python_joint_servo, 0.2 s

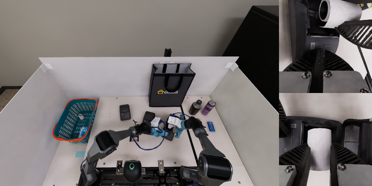R joints -10 81 -45 25 46 -93, 298 -259 224, 31 25 -92, 90 -37 21, 26. L joints -56 118 -76 -73 21 32, 251 -200 197, 12 -75 -66, -43 -63 64, 0. Camera -78 -1 1063, 64 -1 -76, -1 -100 0
right.servo_j([-0.176, 1.409, -0.789, 0.441, 0.798, -1.629])
right.gripper.move(0.026)
left.servo_j([-0.975, 2.063, -1.318, -1.274, 0.367, 0.566])
left.gripper.move(0.000)

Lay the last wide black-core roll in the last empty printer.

right.servo_j([-0.161, 1.443, -0.775, 0.450, 0.740, -1.638])
right.gripper.move(0.000)
left.servo_j([-0.962, 2.078, -1.287, -1.287, 0.349, 0.587])
